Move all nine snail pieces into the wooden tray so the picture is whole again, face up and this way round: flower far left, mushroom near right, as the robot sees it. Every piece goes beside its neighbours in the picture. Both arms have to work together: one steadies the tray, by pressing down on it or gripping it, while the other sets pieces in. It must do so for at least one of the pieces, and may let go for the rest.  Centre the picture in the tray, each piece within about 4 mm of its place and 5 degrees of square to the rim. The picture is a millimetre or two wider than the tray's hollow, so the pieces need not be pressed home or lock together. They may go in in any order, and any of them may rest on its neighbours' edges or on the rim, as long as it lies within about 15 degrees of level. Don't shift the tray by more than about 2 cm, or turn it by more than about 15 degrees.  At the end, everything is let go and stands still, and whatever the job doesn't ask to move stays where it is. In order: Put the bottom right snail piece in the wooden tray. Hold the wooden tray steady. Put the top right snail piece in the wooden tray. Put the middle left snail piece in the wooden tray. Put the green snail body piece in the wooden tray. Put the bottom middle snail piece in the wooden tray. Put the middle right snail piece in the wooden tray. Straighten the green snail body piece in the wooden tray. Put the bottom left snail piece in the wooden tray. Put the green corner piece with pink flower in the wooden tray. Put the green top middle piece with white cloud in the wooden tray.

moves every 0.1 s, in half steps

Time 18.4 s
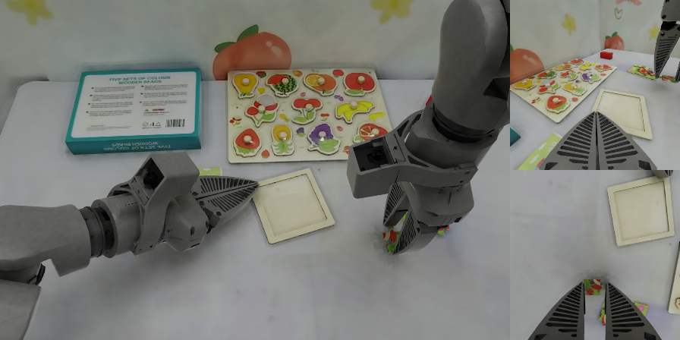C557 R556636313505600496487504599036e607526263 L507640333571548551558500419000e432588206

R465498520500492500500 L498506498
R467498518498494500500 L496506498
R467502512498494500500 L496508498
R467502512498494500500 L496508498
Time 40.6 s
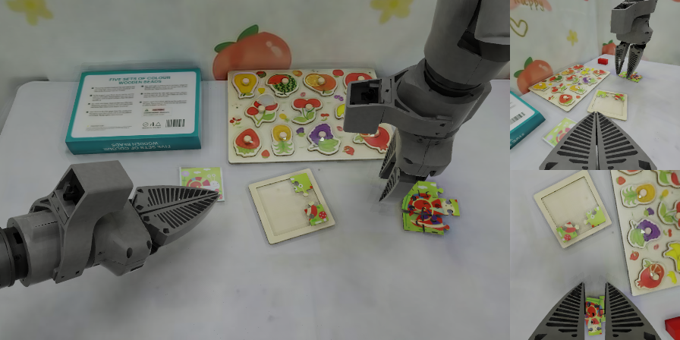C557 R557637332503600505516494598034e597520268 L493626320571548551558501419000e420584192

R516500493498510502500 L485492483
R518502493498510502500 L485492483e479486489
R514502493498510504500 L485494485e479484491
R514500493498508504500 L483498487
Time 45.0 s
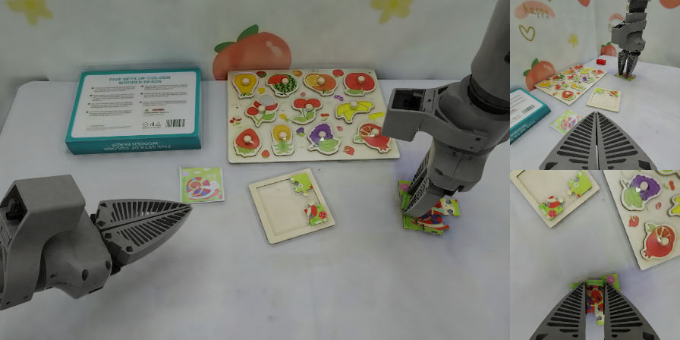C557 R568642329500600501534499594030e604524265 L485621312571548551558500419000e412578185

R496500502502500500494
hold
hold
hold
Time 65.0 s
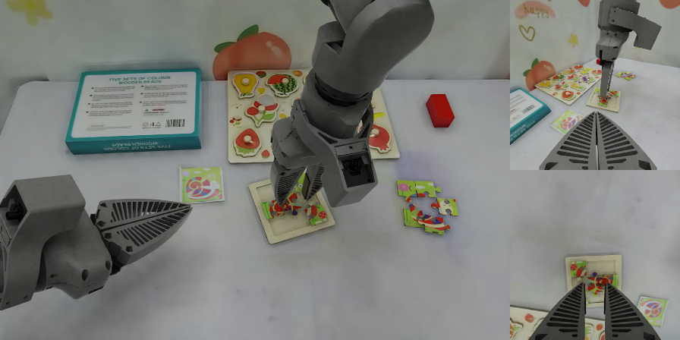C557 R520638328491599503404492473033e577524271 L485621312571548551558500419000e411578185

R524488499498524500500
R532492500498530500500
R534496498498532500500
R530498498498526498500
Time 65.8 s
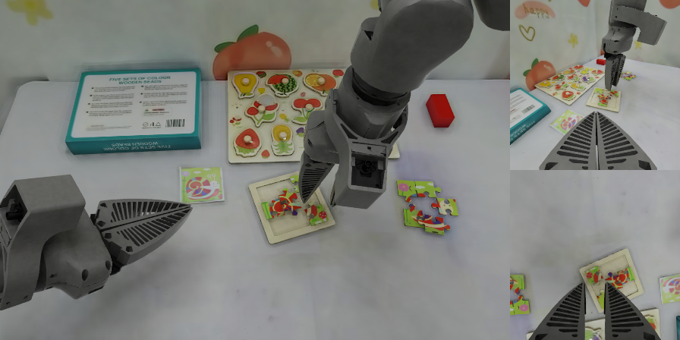C557 R530636328492600503401492511033e590519270 L485621312571548551558500419000e411578185

R530498496496530500500
R528500496496526498500
R528500498498526498500
R530500496498528500500
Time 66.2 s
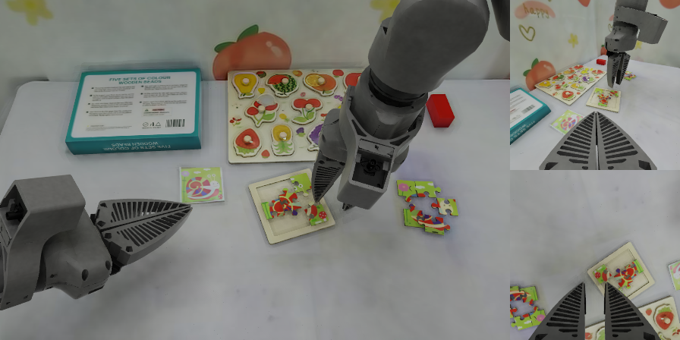C557 R536636327493600503405492530033e595518269 L485621312571548551558500419000e411578185

R528498496498526500500
R528498496498526498500
R530500494498530498500
R528500496498526500500
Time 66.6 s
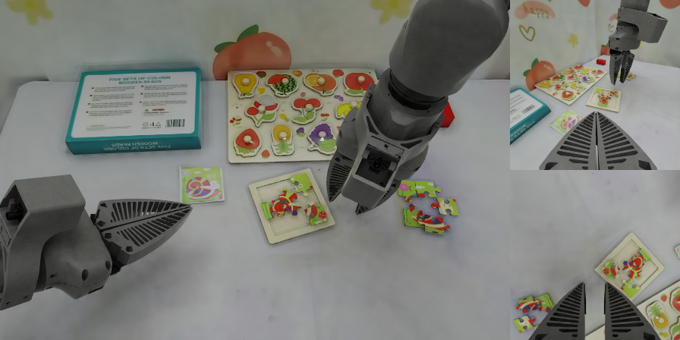C557 R541636326494600503412493547033e599517267 L485621312571548551558500419000e411578185

R528498496498526500500
R530498494496530500500
R528500494496526498500
R528500496498526498500
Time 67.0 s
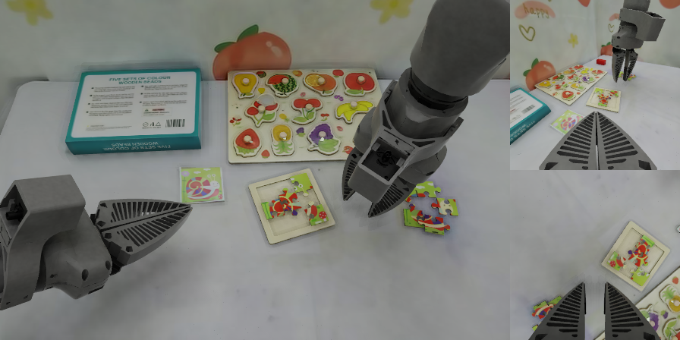C557 R546636326495600502422494563033e603516266 L485621312571548551558500419000e411578185

R528500494498530498500
R526500494498526500500
R528500494498526500500
R530500494498530498500
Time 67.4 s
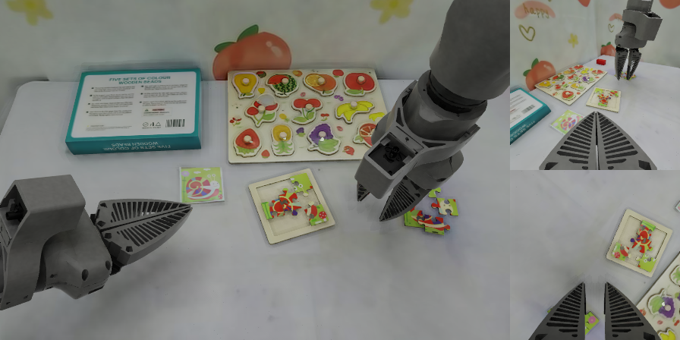C557 R551636325495600502436496577033e606515264 L485621312571548551558500419000e411578185

R526500496498526498500
R524498495498526500500
R528500494498530500500
R526500496498526500500
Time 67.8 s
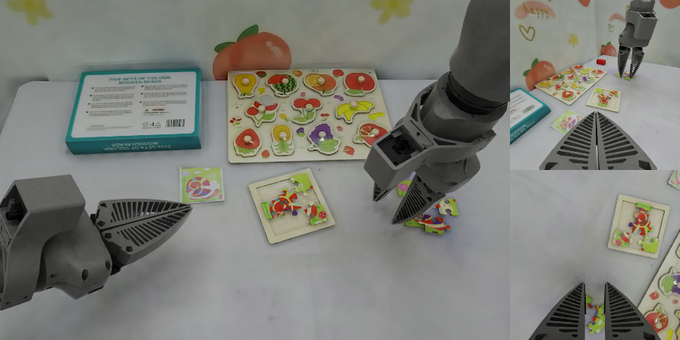C557 R557636324496600501452497587033e609515263 L485621312571548551558500419000e411578185

R524500495498526498500
R526498496500530498500
R522498497500526500500
R522496497500524500500
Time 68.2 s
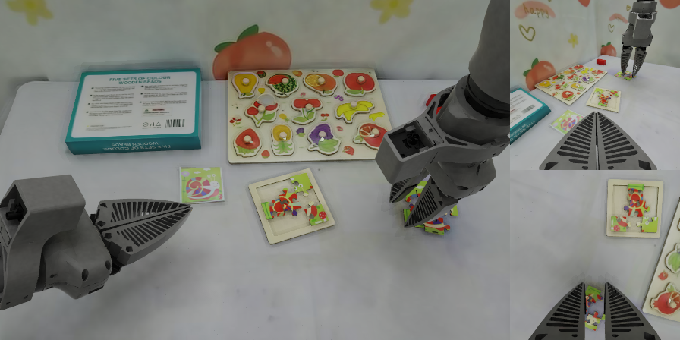C557 R562637323498600501468498595033e611514262 L485621312571548551558500419000e411578185

R522496497500526500500
R520498497500526500500
R520498497500524500500
R518500497498522500500
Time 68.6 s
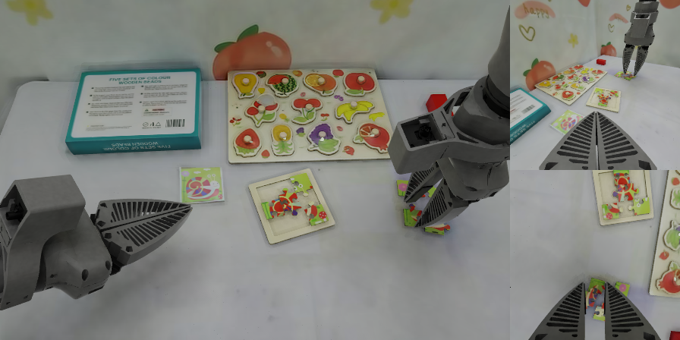C557 R566636322498600501485499599033e613515261 L485621312571548551558500419000e411578185

R516502497498520500500
R516502499500518500500
R512502499500512500500
R508502496500510500500
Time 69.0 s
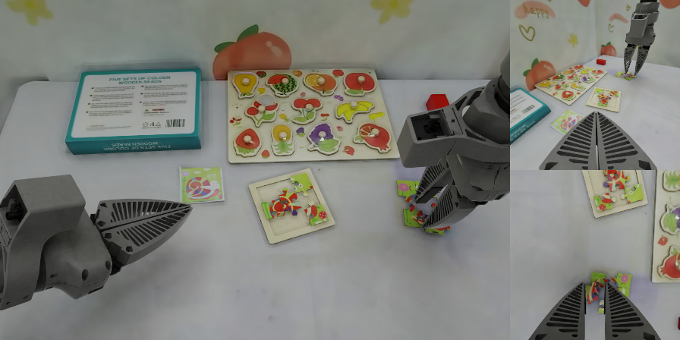C557 R570636322499600501495499600033e614515260 L485621312571548551558500419000e411578185

R506504496500512500500
R508504494498514500500
R508504494498512500500
R510504499500510500500
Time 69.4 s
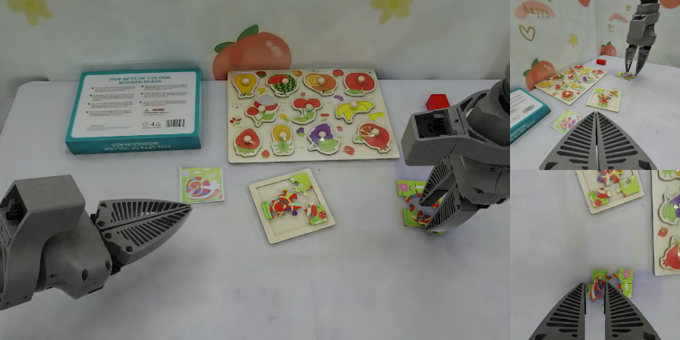C557 R571637321499600500503500600033e614516260 L485621312571548551558500419000e411578185

R510504501500510500500
R508504498500512500500
R506502498500510500500
R506504498500508500500
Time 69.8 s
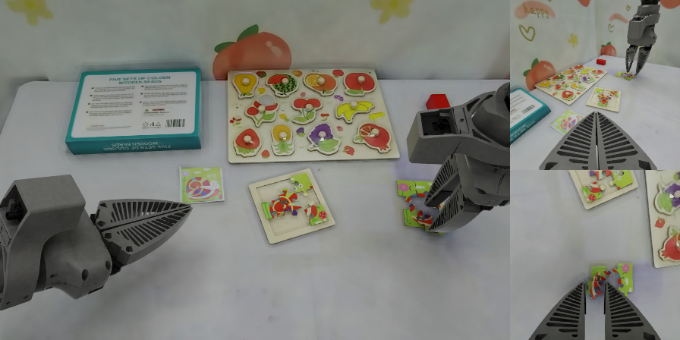C557 R573638321499600501510499600033e614517259 L485621312571548551558500419000e411578185

R504506498500506500500
R506508498500508500500
R506508498500508500500
R508508498500508500500
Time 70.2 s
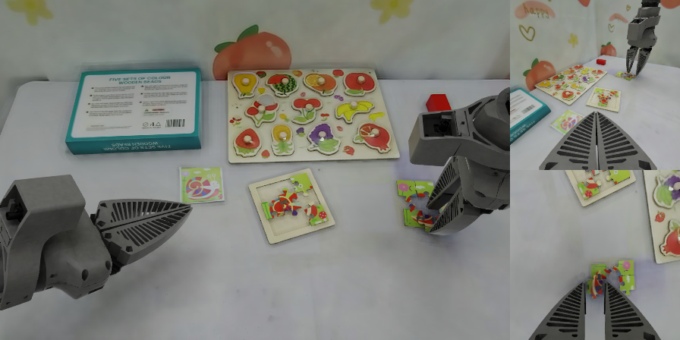C557 R574639321500600501514499599033e615518259 L485621312571548551558500419000e411578185

R506506498500508500500
R504502500
hold
hold
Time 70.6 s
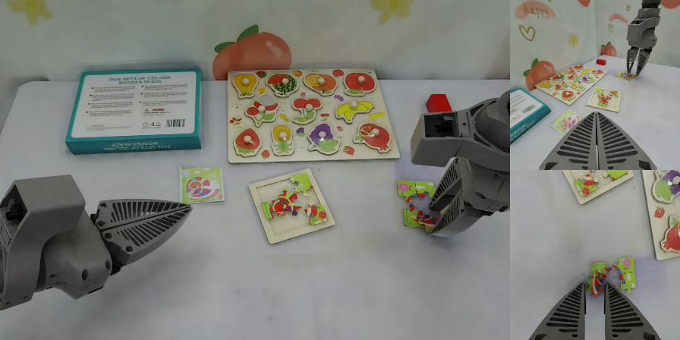C557 R575639321500600501516499599033e615518259 L485621312571548551558500419000e411578185

hold
R492492502500498500500
R482486503500496500500
R482486503
R478490503500494500522
R474494502498492500522
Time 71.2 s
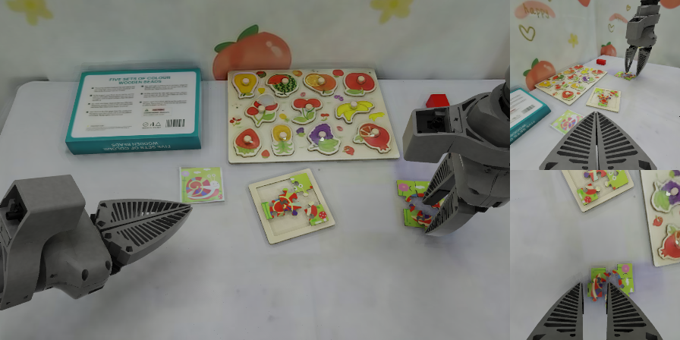C557 R571638321500600500514500599047e613517260 L485621312571548551558500419000e411578185

R468492504500492500513
R466492506500492500500
R470496504500492500500
R470498504500492500500
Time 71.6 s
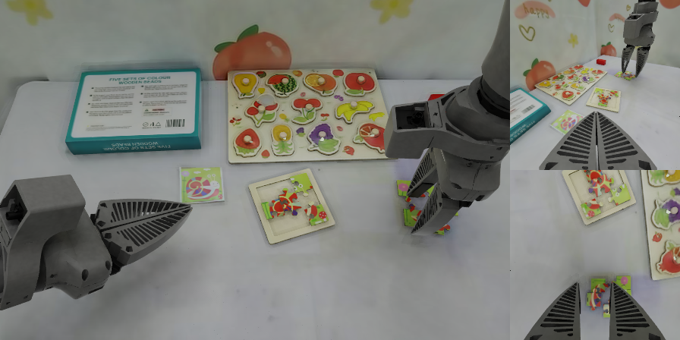C557 R566637322500600500510500600053e610517262 L485621312571548551558500419000e411578185

R468498504500490500500
R468498504500490500500
R468498504500490502500
R468500504500492502500
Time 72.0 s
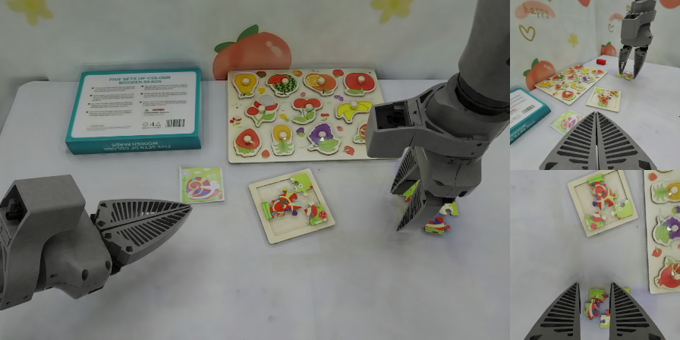C557 R561636323500600500505500600053e606517264 L485621312571548551558500419000e411578185

R466500504500492500500
R468500502500492500500
R470500502500490500500
R470500504500490500500
